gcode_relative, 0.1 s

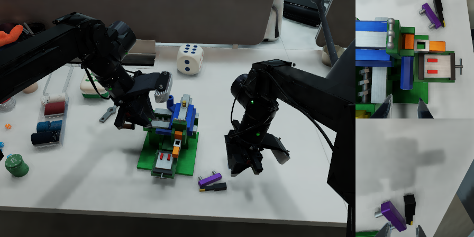R 328 -141 63, -26 21 -94, -96 -18 22, 26. L 386 59 154, -5 -51 -86, -100 9 1, 26. Camera -32 -36 616, 68 5 -73, 7 -100 0

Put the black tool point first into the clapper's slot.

T1 G91 G1 X0.0 Y0.2 Z0.4 A0.1 B0.1 C-0.1 S26.8
T2 G91 G1 X0.0 Y0.0 Z0.0 A0.0 B0.0 C0.0 S26.9
